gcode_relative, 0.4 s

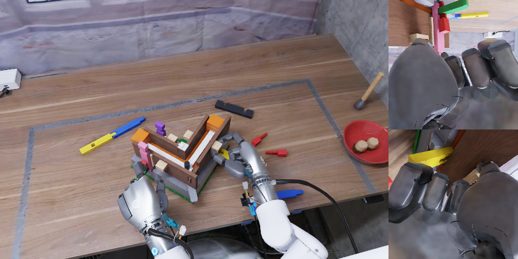R 474 -72 134, 64 67 -38, -71 70 4, 24, tips -31 -141 247, -30 -175 249, -8 -135 151, 11 -139 143, 32 -146 135. L 421 120 158, 77 -18 -61, 54 70 47, 26, tips -21 150 239, -20 183 240, 0 141 147, 18 144 139, 35 150 128. Camera 48 86 883, 55 -12 -83, -21 -98 0

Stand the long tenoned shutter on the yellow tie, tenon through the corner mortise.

T1 G91 G1 X-10.2 Y10.1 Z0.0 A0.0 B0.0 C0.0 S0.0
T2 G91 G1 X0.0 Y0.0 Z0.0 A0.0 B0.0 C0.0 S24.5
